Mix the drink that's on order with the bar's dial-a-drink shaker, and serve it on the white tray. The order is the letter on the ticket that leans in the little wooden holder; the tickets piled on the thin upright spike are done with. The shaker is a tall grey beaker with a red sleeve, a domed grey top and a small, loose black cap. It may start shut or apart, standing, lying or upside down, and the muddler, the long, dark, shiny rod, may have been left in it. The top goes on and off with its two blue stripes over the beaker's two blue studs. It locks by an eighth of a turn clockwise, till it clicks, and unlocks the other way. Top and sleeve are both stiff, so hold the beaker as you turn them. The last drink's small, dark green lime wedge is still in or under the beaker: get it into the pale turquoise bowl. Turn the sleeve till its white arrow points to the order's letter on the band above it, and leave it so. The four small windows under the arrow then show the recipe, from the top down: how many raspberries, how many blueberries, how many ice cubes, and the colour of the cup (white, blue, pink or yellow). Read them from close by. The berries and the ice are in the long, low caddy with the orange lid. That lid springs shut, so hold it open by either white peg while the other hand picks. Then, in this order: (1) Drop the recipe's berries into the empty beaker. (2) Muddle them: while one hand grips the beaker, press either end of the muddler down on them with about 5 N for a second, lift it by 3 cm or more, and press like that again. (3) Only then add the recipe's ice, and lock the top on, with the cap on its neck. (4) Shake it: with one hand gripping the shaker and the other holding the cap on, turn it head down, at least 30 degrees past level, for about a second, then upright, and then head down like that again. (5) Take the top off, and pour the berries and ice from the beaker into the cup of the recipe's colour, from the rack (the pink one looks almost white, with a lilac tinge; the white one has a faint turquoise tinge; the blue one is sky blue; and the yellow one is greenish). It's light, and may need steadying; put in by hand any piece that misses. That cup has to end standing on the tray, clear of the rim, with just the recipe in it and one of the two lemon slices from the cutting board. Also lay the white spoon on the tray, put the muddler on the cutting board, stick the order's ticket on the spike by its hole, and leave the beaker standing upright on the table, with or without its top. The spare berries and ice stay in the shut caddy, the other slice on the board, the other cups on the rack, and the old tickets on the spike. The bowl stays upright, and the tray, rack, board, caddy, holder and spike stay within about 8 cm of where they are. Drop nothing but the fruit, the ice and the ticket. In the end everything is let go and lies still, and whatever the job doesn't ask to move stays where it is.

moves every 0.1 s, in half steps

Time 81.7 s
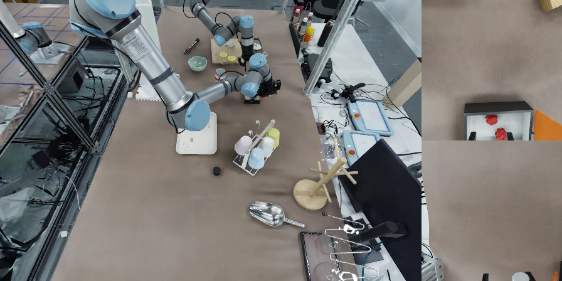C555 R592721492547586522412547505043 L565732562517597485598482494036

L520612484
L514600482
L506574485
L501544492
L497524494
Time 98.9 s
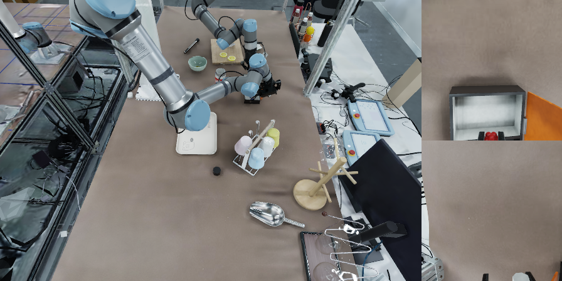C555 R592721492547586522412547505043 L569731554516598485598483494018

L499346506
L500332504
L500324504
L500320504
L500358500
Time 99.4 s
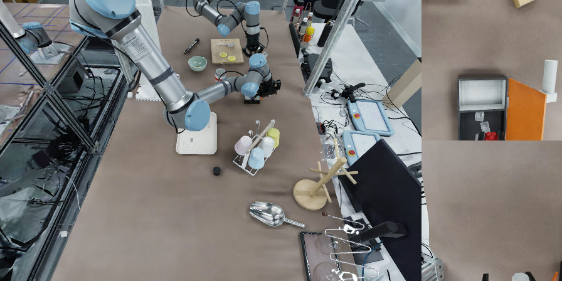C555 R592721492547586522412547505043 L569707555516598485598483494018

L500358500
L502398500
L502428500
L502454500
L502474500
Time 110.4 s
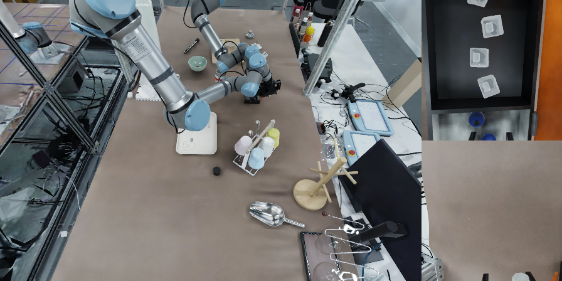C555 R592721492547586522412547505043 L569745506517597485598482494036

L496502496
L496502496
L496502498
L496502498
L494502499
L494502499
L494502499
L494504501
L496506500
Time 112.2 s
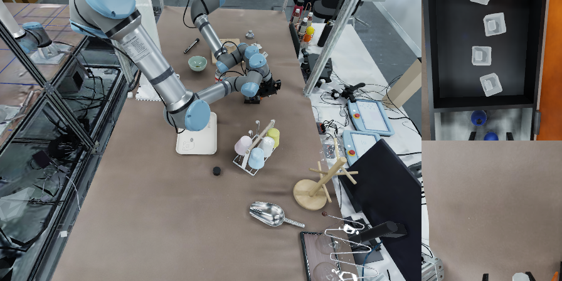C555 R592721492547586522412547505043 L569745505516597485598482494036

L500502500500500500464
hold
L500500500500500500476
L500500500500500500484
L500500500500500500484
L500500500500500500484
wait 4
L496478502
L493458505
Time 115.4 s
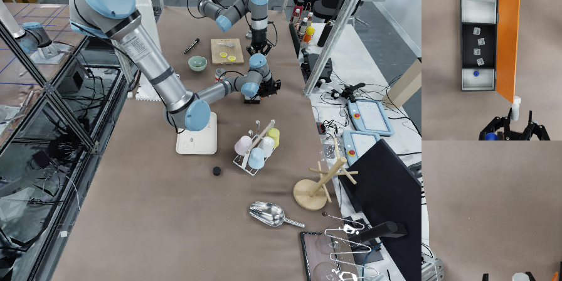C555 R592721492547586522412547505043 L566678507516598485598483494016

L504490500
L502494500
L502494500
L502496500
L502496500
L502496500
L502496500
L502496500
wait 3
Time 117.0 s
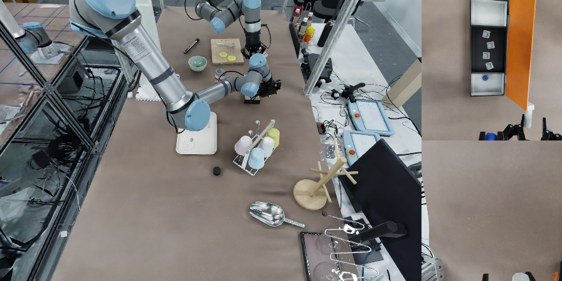C555 R592721492547586522412547505043 L557685512517597484598482494016

L323636592
L299632611
L334602595
L323592607
L333574605
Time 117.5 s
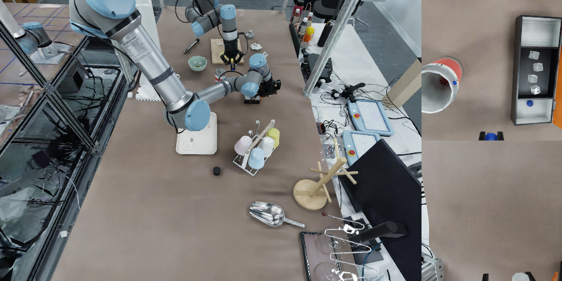C555 R592721492547586522412547505043 L531702526516597485598483494016

L357556591
L397540568
L434524544
L464516524
L481510512
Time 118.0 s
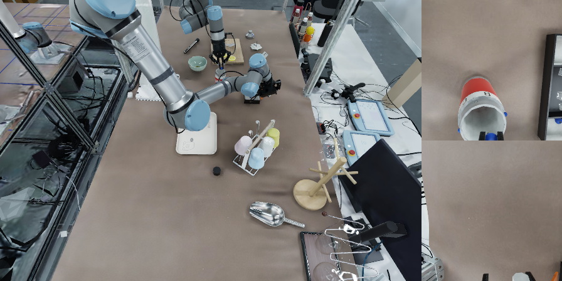C555 R592721492547586522412547505043 L517707535516597485598483494016

L489508507
L493506505
L494506503
L496506502
L496506502
L496506502
L496506502
L496506502
L496506502
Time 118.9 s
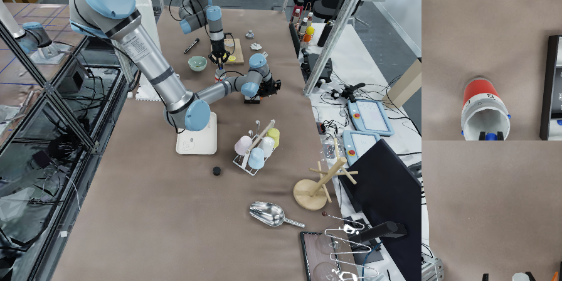C555 R592721492547586522412547505043 L516708535516598485598483494016

L498504502
hold
hold
hold
hold
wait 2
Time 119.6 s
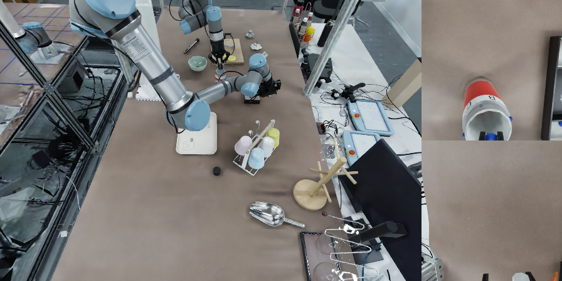C555 R592721492547586522412547505043 L516709536516598485598483494016

L502498498498498500520
L502498498498498500520
L500498498500498500520
L500498500500500500520
L500500502500500500514
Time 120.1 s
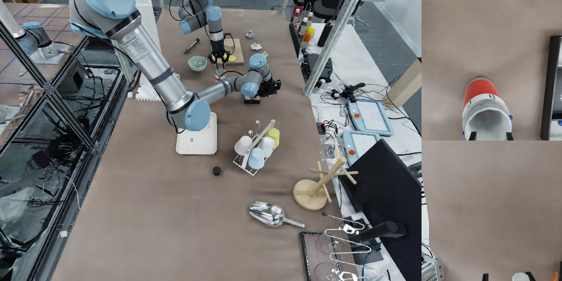C555 R592721492547586522412547505043 L516708535516598485598483494036

hold
hold
hold
hold
hold
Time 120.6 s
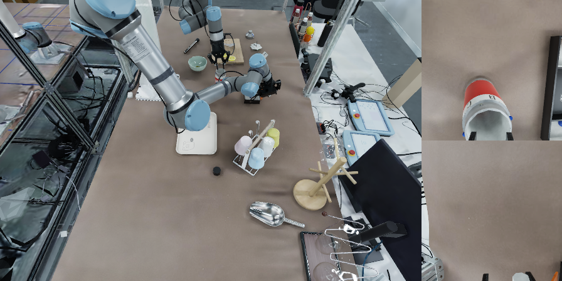C555 R592721492547586522412547505043 L516709536516598485598483494036

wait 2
L500484500
L500470500
L502460500500500500510
L502452498500500500510
L502462498500500500510
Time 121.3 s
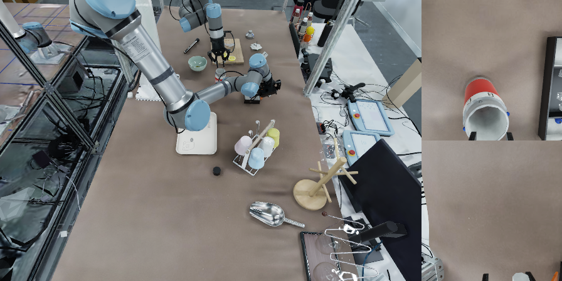C555 R592721492547586522412547505043 L516705536516598485598483494040

L500472498500500500510
L500484498
L500490498
L500494498
hold
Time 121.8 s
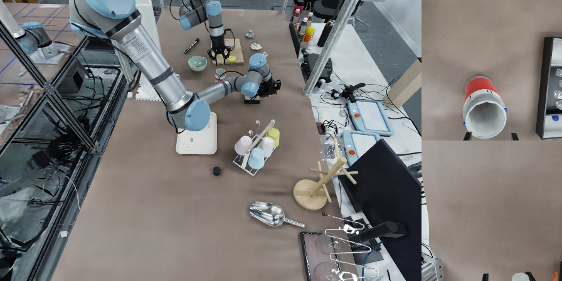C555 R592721492547586522412547505043 L516702536516598485598483494046

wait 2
R488496501500500496500
R476492503499500494500
R466488504499500492500
R464490504499500492500
R460492504499500490500
R458494503499500490500
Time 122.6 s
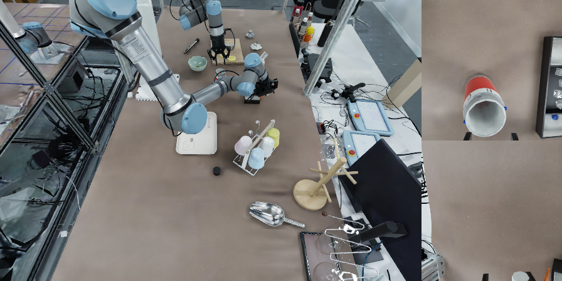C555 R588719492550584521414550505043 L516702536516598485598483494046

R454496503499500490500
R458498503499500490500
R456502503501500490500
R456504503501500490500
R454506503501500490500
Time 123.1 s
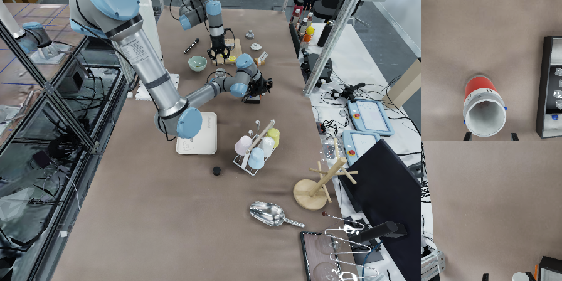C555 R582719493555581521417555505043 L516702536516598485598483494046

R458506505499500490500
R458510505499500490500
R458512505499498490500
R456514505501498488500
R460514504501498490500
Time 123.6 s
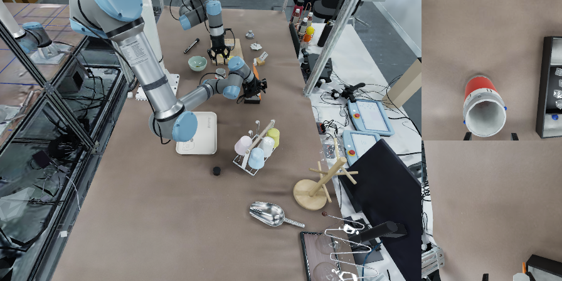C555 R576721493559578521420559504043 L516702536516598485598483494046

R460518504501500490500
R462522504501500490500
R462526504499500490500
R466524504499500490500
R468528504499500490500
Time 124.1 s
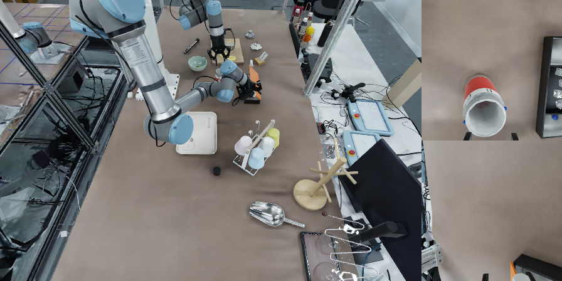C555 R570724493563575520423564504043 L516702536516598485598483494046

R470530503499500490500
R470534503501500488500
R474532503501500490500
R476538503501500490500
R478540502499500490500
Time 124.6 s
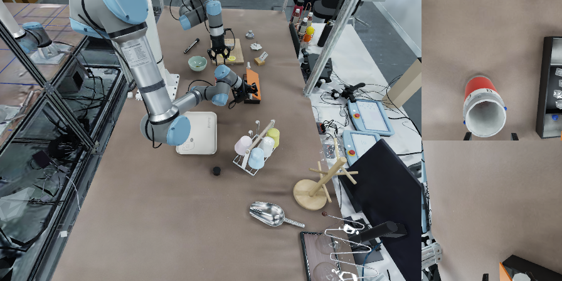C555 R567728494567571521427568504043 L516702536516598485598483494046

R480544502499500490500
R482540502499500490500
R484542502499500490500
R488544501499500490500
R488546501499500490500
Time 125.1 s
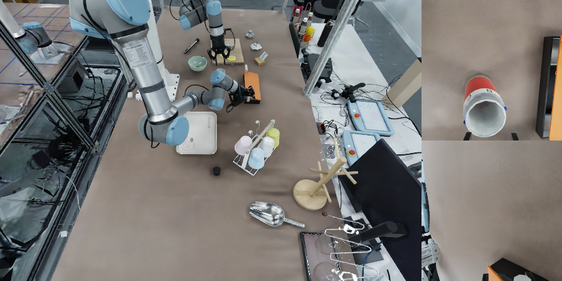C555 R564734494571568520430572504043 L516702536516598485598483494046

R490544501499500490500
R490536501499500492500
R488530503
R472504499
R457482495
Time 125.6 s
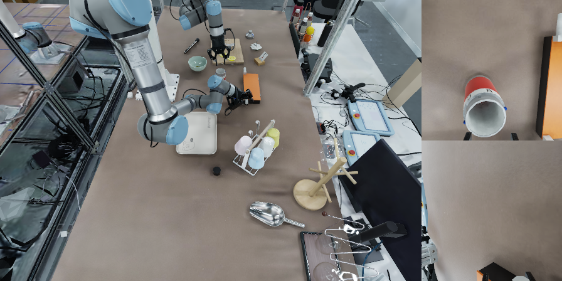C555 R562739494573565520433574504043 L516702536516598485598483494046

R434456485
R415434479
R423432479500500500522
R437434481500500500522
R454442485500500500540
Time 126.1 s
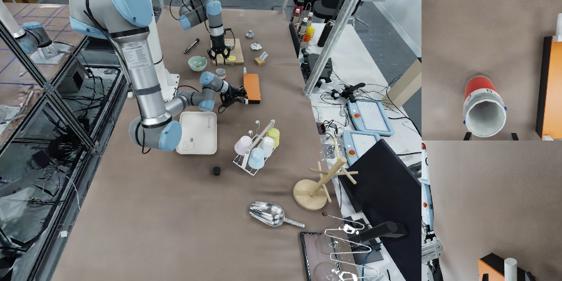C555 R552731491573565520433574504051 L516702536516598485598483494046

R466448488500500500540
R477462491500500500529
R485476494500500500521
R490486497500500500507
R494494499
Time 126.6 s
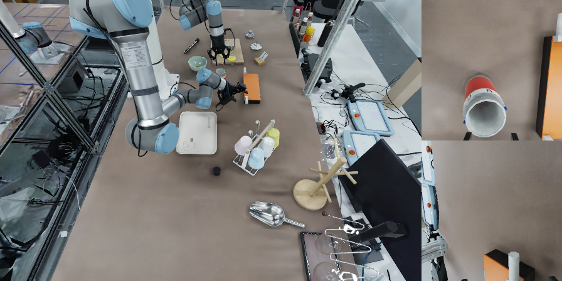C555 R549725490574565520433574504086 L516702536516598485598483494046

R496498500
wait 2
L484516518504500502500
L437554566516500502500
L369602638533502506500
L373594627531502507500
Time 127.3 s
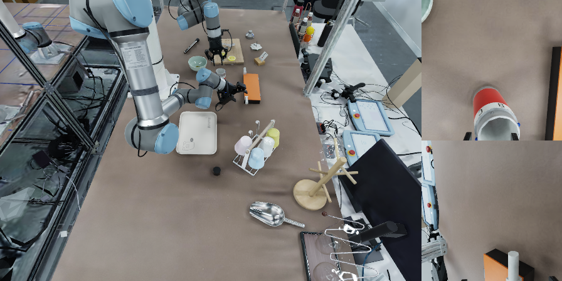C555 R549725490573565520433574504087 L510707543515598490599484493046

L321616695545506507500
L359586657535506506500
L316592724549510505500
L357564677539510504500
L324558741553516502500
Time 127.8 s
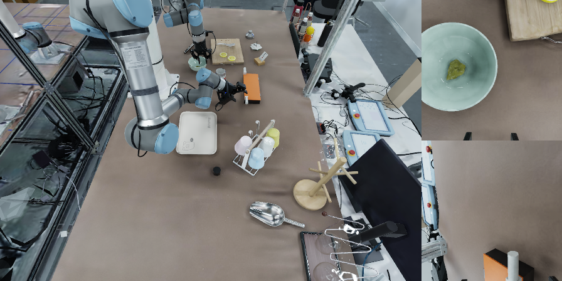C555 R549725490573565520433574504087 L485722570512599512599490487046

L368536688540514501500
L350522738550522500500
L390508682538518500500
L387492710544524497500
L401476708542528497500
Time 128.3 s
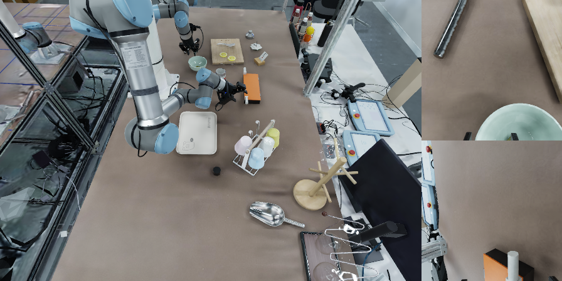C555 R549725490573565520433574504087 L465725602514593533597494476046

L420472682536526496500
L444474631526520497500
L467482580516512498500
L483488542508506499500
L492494519
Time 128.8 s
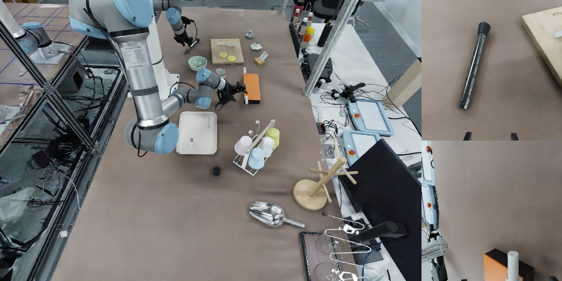C555 R549725490573565520433574504087 L457722621519588543594496467046

L495498509
L498498504
hold
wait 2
L484526538510508499500
L461566615524524497500
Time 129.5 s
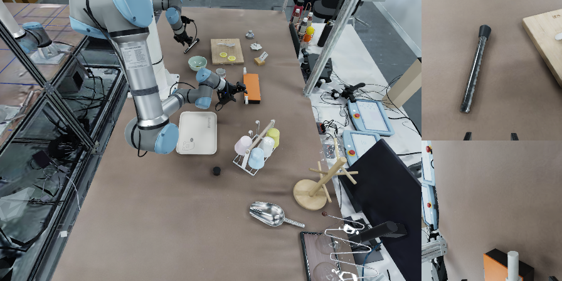C555 R549725490573565520433574504087 L456723623519587545594497465046

L451584654532530494500
L459574637528528495500
L473552600520520496500
L484528556510512499500
L493514527504506500500
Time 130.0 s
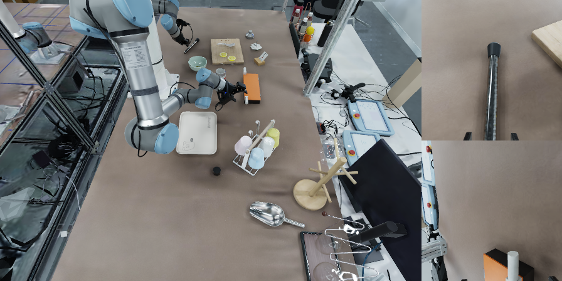C555 R549725490573565520433574504087 L451732640527581552589500454046

L495508513
L499504506
L498504502
hold
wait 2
L505518507
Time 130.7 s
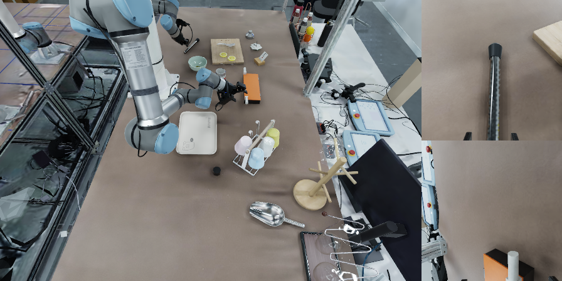C555 R549725490573565520433574504087 L451733641527581552589500454046

L517554528
L532586553
L537594560
L530574551
L520548536
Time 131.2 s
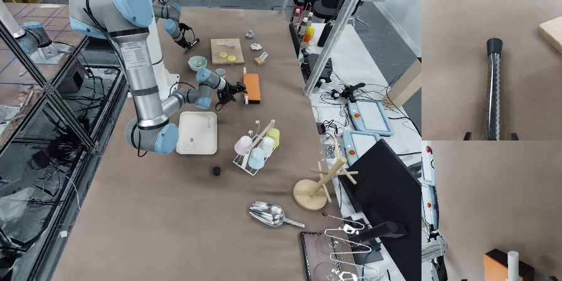C555 R549725490573565520433574504087 L454743647527581552588500453046

L512526521
L505512511
L503506506
L502502504
hold
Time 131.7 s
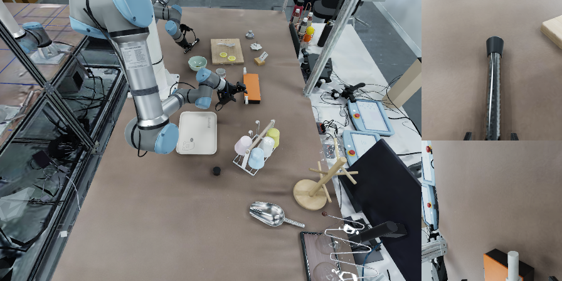C555 R549725490573565520433574504087 L455746649527581552589500453046

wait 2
L502506504
L505510507
L503510506502500500460
L503508506502500500460
L502504504500500500460
hold
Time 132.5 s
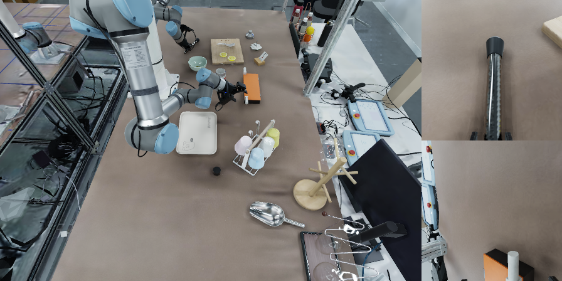C555 R549725490573565520433574504087 L456747650527581552589500453028

L500500498500500500466
L500500498500500500478
L500500498500500500478
L500500500500500500478
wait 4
L500482498
L500462498
L500432498
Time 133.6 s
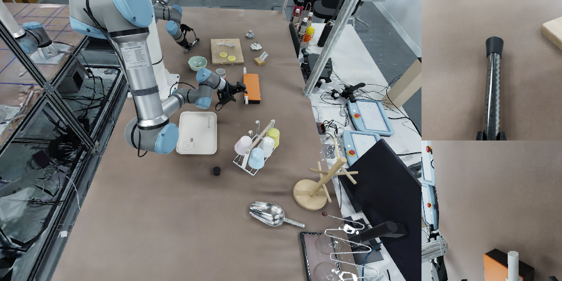C555 R549725490573565520433574504087 L456745650527581552589500453022

L500408500
L498422500
L498442500
L500466500
L500482500
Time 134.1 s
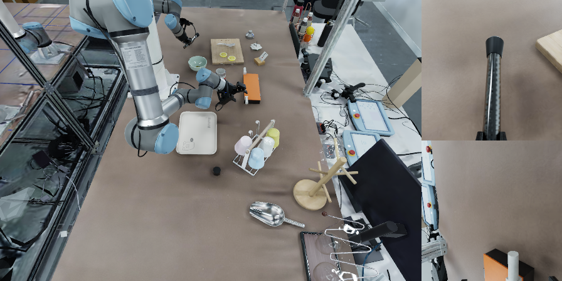C555 R549725490573565520433574504087 L456735650527581552589500454022

L500490500
L500494500
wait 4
R495500507504500502500
R479500525516504502500
R455500549535508504500
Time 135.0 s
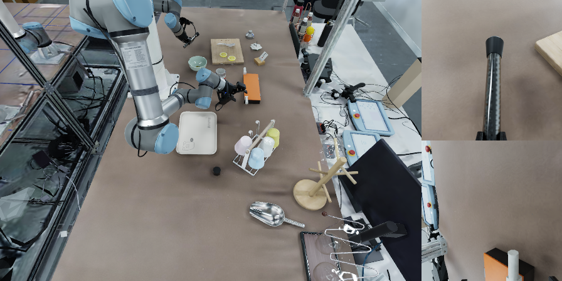C555 R548725491573565521433574506087 L456734650527581552589500453022

R424500579555512508500
R397498600574516512500
R370494615591520520500
R349490624604524527500
R335482621611526534500
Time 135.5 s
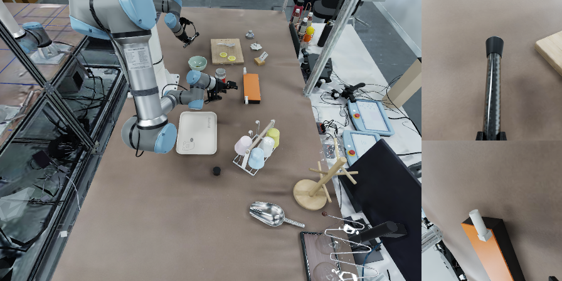C555 R533724506572558539430560539087 L456734650527581552589500453022

R330476614613526540500
R334472599608524544500
R348472582600522545500
R370474561583518541500
R402480541562514533500
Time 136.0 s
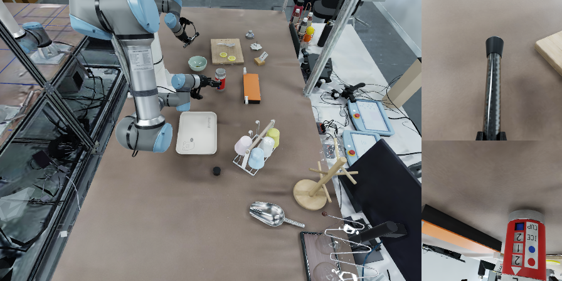C555 R509720521567546559429515569087 L456734650527581552589500453022

R436488525541508522500
R461494512524504513500
R479498506511502507500
R488500501504502504500
R494500501
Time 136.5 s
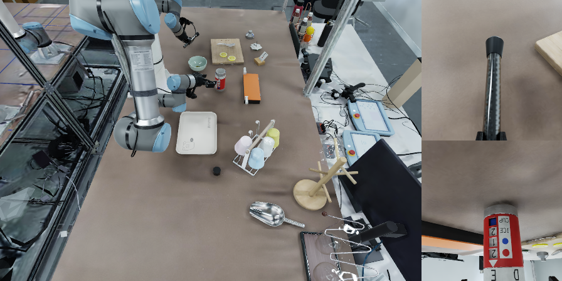C555 R503719523565542563431500572087 L456734650527581552589500453022

hold
hold
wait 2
R516516520
R559550562
R606576605
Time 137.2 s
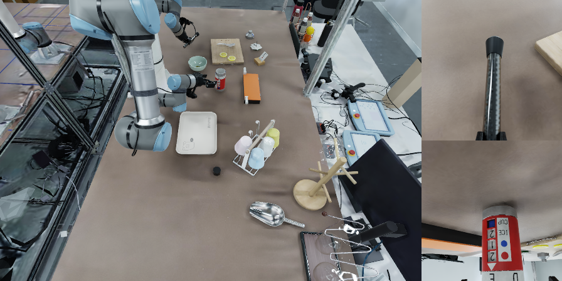C555 R505721526565543562431500572087 L456734650527581552589500453022

R624576615
R601558591
R571534560
R542516533
R522508516
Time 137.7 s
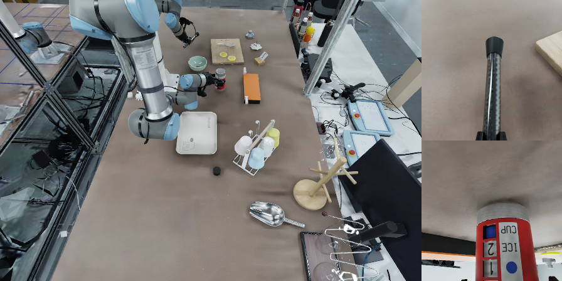C555 R518729538565543562431500572087 L456734650527581552589500453022

R511502509
R506500503
R504500502
hold
hold
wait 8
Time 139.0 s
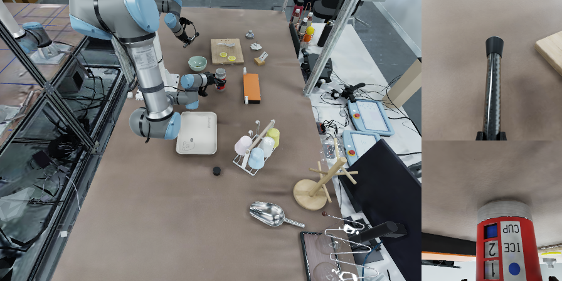C555 R519730539565543562431500572087 L456734650527581552589500453022

R500500500500500500460
R500500500500500500460
R500500500500500500460
hold
R500500500500500500460
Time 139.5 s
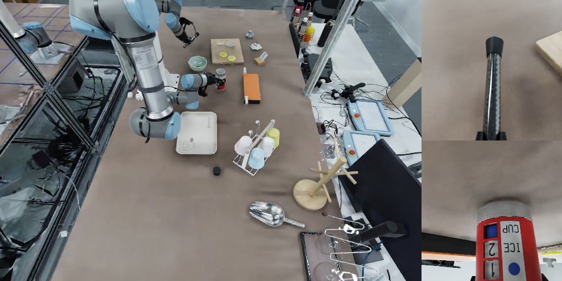C555 R519730539565543563431500572068 L456734650527581552589500453022

R500500500500500500460
R500500500500500500460
R500500500500500500460
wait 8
L505498471492494497490
L524484395471478489490
L560454286437456479490
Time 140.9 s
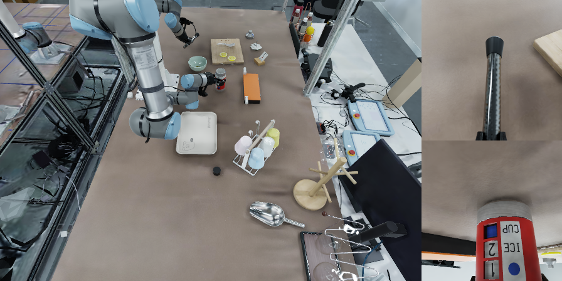C555 R519730539565543563431500572068 L457734646527582550590497456022

L558456298441460480490
L598404211412440472490
L581416273429454478490
L625348200402436471490
L603370269423450479490
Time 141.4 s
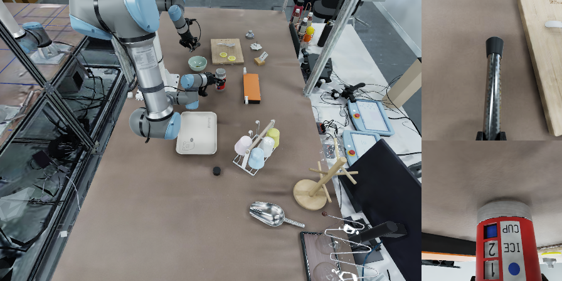C555 R519730539565543563431500572068 L470722608529593522596473488022

L579396328442462482490
L614326282419450479490
L590356333436462485490
L632266276407448478490
L605306327426460484490
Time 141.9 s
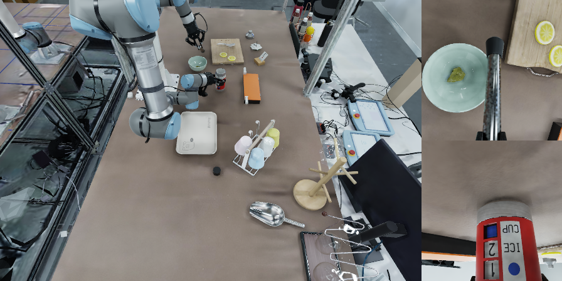C555 R519730539565543563431500572068 L485699577536593493591466523022

L578348374442470488490
L593298363430466486490
L597264362422464487490
L582296386434470489490
L568316408443474490490
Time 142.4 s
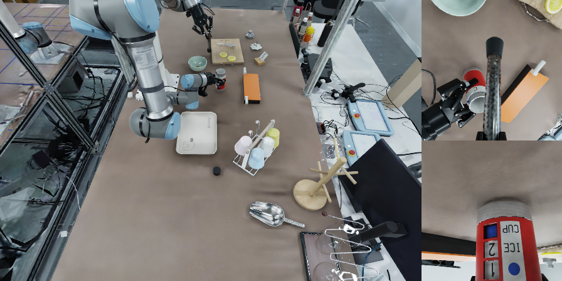C555 R519730539565543563431500572068 L499669556546583468582474550022

L544378445463484494490
L524424467477490497490
L514458482488494497490
L507478491492498499490
L504488496
